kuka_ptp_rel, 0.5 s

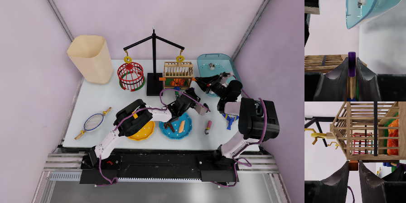R joints -9 99 37 62 -48 89, 404 -218 205, 78 63 2, 2 0 -100, 14. L joints -60 137 87 39 -16 77, 386 -204 123, 71 -68 -17, -23 0 -97, 11. Camera -123 9 849, 51 3 -86, 1 -100 -3

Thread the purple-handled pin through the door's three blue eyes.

R: GRIP(0.0)
L: PTP_REL {A1 0.00, A2 -0.22, A3 -0.28, A4 0.11, A5 0.00, A6 0.00}
L: GRIP(0.0)
